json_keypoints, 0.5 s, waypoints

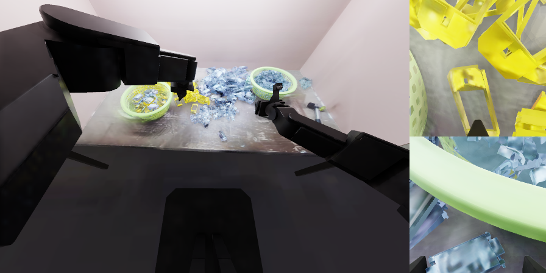R 652 -268 12, 85 1 -52, 1 -100 1, 64. L 672 156 29, -2 32 -95, 18 -93 -32, 0. Base. Camera 219 24 441, 49 0 -87, 1 -100 0
{"right": {"points": [549.4, -268.8, 74.7, 651.3, -226.0, 12.0, 652.5, -309.7, 12.6]}, "left": {"points": [674.9, 117.7, 142.8, 673.8, 147.1, 26.0, 670.2, 165.7, 32.5]}, "base": [0.0, 0.0, 0.000]}

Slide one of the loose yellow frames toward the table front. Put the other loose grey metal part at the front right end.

{"right": {"points": [552.9, -266.1, 72.8, 654.6, -222.9, 9.8, 655.8, -307.1, 10.2]}, "left": {"points": [675.1, 126.2, 120.0, 673.2, 155.5, 3.3, 669.4, 174.1, 9.7]}}
